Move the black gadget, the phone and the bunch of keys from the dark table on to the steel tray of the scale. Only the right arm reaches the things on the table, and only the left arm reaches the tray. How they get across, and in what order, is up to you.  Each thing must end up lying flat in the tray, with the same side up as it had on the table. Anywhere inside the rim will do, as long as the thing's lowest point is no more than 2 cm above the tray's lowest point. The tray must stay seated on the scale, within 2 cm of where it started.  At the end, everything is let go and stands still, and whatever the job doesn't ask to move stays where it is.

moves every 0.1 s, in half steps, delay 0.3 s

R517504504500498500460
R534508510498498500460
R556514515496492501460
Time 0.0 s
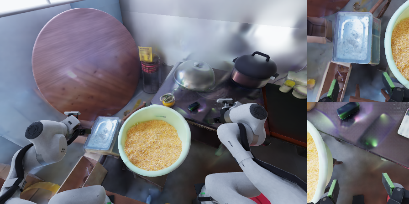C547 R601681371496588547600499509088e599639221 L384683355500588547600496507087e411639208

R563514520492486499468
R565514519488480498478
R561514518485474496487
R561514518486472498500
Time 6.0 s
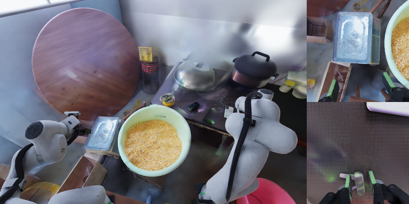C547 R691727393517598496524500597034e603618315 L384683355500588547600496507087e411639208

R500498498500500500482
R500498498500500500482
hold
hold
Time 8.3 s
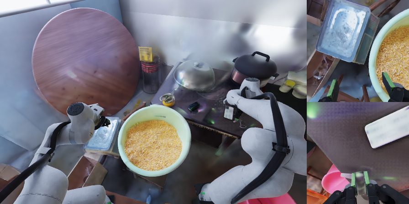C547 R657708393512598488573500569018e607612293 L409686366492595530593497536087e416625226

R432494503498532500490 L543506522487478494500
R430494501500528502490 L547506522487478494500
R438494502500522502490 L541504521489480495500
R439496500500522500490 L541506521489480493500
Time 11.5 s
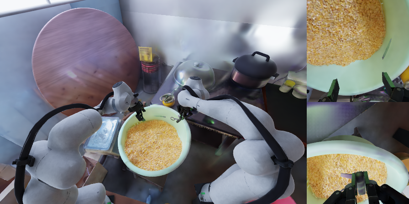C547 R550704396487599489561499421018e595611292 L482699398540592501498500600087e412615288

R428504506500536500490 L538506511
R436502505500534502490 L532504510
R458502504500520502490 L517502506
R468502502500516500490 L515502504
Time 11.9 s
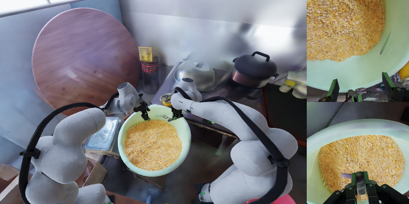C547 R536704396485599493537500407018e592611293 L491700400542591503495500600087e412616292

R468502504498520500490 L517502506
R464502503500516500490 L517504506
R472504504500514502490 L515504504
R478502503500512502490 L510502503
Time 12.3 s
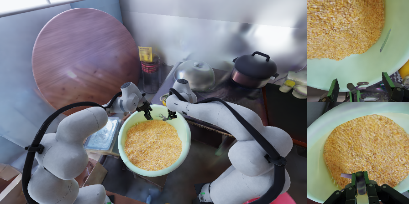C547 R527704396483599496520500402018e590611294 L495700401542591503495500600087e412617295

R480502501500508500490 L512500502
R484502500500506500490 L508502503
R486502504 L508502503
R486502504500504500490 L510502503
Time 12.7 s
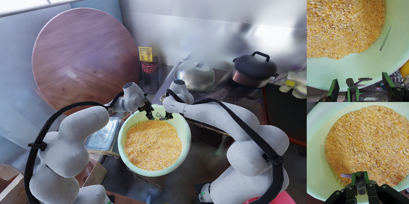C547 R522704396483599498511500401018e589612295 L498701401542591503495500600087e412618297

R482504502 L510500503
R482504502 L508502503
R490502503 L504502503
R497500504
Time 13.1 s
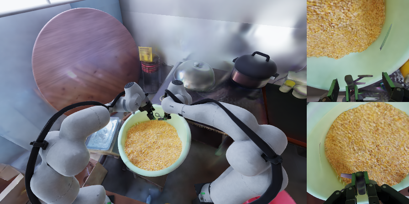C547 R519704396483599499507500400018e588612295 L500701402542591503495500600087e412618299

hold
hold
hold
hold
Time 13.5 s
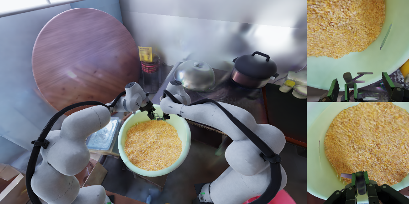C547 R518704396483599499507500400018e587612296 L501701402542591503495500600087e412618299

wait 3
L510506497
L520512495500498500500
L522520497
L514522500
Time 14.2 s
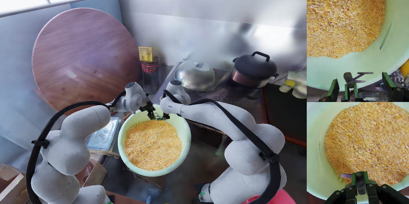C547 R518704396483599499507500400018e587612296 L501701402542591503494500600087e412619300

L508520501
L508516501
L504510499
L498506502
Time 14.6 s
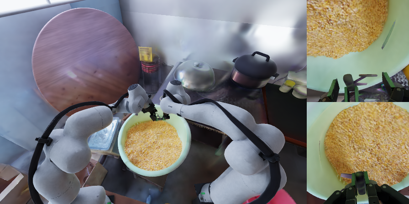C547 R518704396483599499507500400018e587612296 L505705401542591503494500600087e413620302

L496502501502498500460
L498502500502500498460
L500500498500500500460
L500498498500500500460
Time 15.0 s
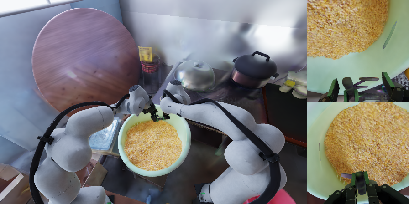C547 R518704396483599499507500400018e587612296 L506707402542591503493500600086e413620303

L498498500500500500460
L498498498500500500460
R500502498500502500523 L500498498500500500460
R500500498500502500523
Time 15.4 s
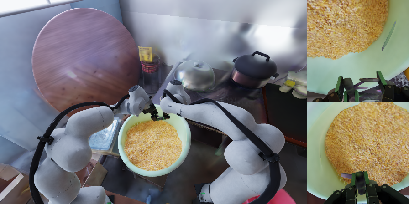C547 R518704397483599499507500400018e587612296 L506707402542590504493499600069e413620303

R531496502500500500522 L474498500
R560490508500500500513 L447502497
R558490508 L449504495
R549492507 L455506494
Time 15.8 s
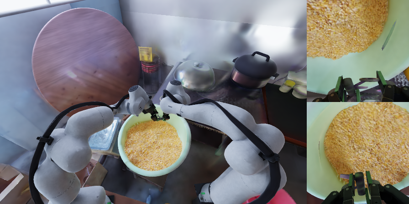C547 R518704396483599499507500400032e587612296 L505707402542590504493499600069e413620302

R552496511500498500500 L451508495
R573494516 L431508497
R575492514502494500540 L435508495
R564496512502490498540 L443510494500502498490
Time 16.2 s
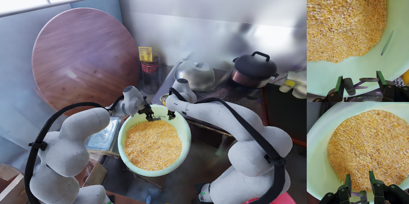C547 R529703398483599498507499400041e590611293 L495707401542590504493499600069e412618297

R566500513500490498540 L439514496
R569498517500486498535 L435512497500504500490
R569496519502484498525 L439512496500506500490
R565498517501484496517 L441512496
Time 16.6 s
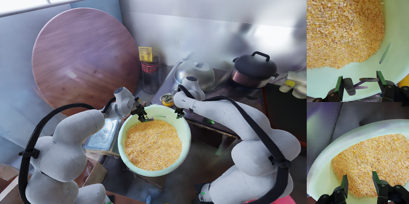C547 R544702401484599498512500401058e593611292 L481709401543590504493499600069e411616292

R567500517501484496507 L439514498500504498490
R567500519501484496500 L437514496
R567500521500484498500 L439514496500504498490
R567500519500484498500 L439516496
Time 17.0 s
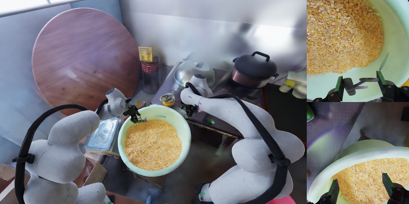C547 R558702405486599497524500403088e595611293 L468712401543590503496499600069e409615289

R567500521501484496500 L441516498500504500490
R567502519501484496500 L439514498
R567502519502484498500 L439516496500504500490
R569502521502484498500 L439518496502504498490
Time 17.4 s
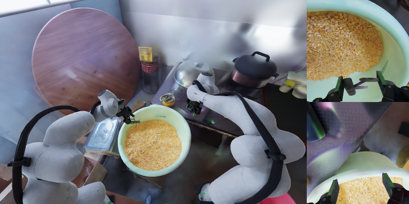C547 R572702408488599495536500407088e596611295 L454715401544590502499498600069e408614288

R569502519501484496500 L441518496500504498490
R567504519499484496500 L441518496500504498490
R567504521502484498500 L441518498500504500490
R567504521502484498500 L439522500500504500490
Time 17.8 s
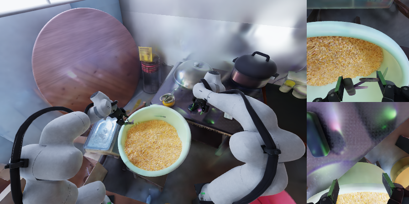C547 R587703412491599495547500412088e596612297 L441718401545589502501497600069e406614289

R567504517502484498500 L441522498500506500490
R567504519502484498500 L439522500
R569506521502484498500 L439522500500504500490
R567504521502484498500 L441522500
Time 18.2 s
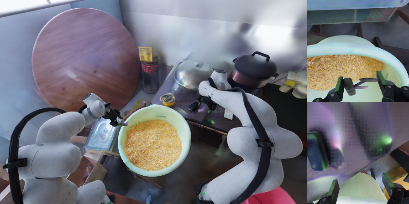C547 R601704416493600495557500418088e596613301 L429722401545589501504497600069e403615290

R565506519502484498500 L441524498500504498490
R565506519502484498500 L441524498500506498490
R567508521504484497500 L439524500
R568508523504484497500 L442524502498504500490
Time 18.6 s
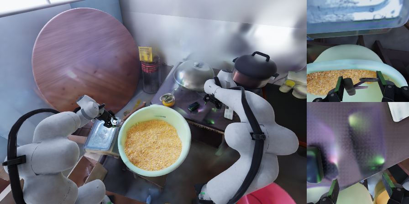C547 R615705419495600495567500426088e597614306 L416726401546589501506496600069e399616293

R565510521502484500500 L443524500
R565510519502484500500 L443528498500504500490
R567510519504484497500 L441530498500506500490
R565510519504486497500 L441530500
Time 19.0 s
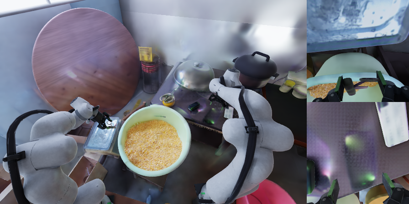C547 R629707423498600497576500435088e598616311 L403731401547588500508496600069e395617296

R565512519502486500500 L444530502500504498490
R567514521502486500500 L445530499
R565514521502486500500 L445532497498504500490
R563516520502490500500 L447534499
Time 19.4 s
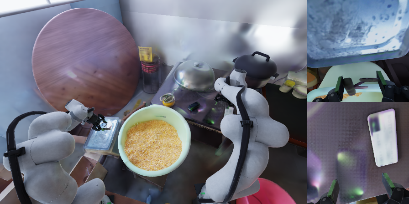C547 R643709426499600498583500444088e599619318 L391737401547588499511495599069e390620300

R559518518502494500500 L456534502
R552518515 L462530499
R534510512502498498500 L474520500
R524508511 L482518500
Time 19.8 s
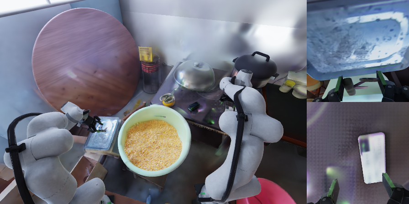C547 R656713430499600499588500452088e602623325 L380743400547588498512495599069e385623305

R521510509 L484520500
R525512509 L484520500
R521510507 L486516500
R513504508 L490512499
